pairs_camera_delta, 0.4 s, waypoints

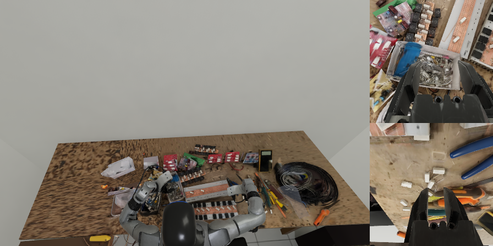R 367 440 1039, 18 66 73, -5 -74 68, 22. L -77 361 1000, 65 17 74, 52 61 -60, 54. Camera 1134, -2 -68 -74

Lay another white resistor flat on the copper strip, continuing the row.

R: position x=+21 y=+13 z=+0 rotation rx=-0.9 ry=+0.6 rz=-0.7 grip=+1 | L: position x=+0 y=+0 z=+0 grip=+1
